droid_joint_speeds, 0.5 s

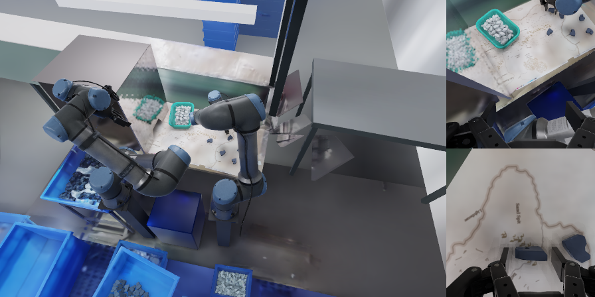R joints -65 -111 -115 -51 77 93, 530 -263 16, 0 -24 -97, -93 -37 9, 56. L joints -17 -31 -103 -148 65 113, 221 192 415, 35 -29 -89, -63 -78 1, 87. Camera -462 -342 1250, 56 6 -83, 10 -99 0

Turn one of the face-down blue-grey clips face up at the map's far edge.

[-0.71, -0.41, 0.45, -0.54, 1.42, -0.86, 0.37, 0.00, 0.00, 0.00, 0.00, 0.00, 0.00, 0.00]
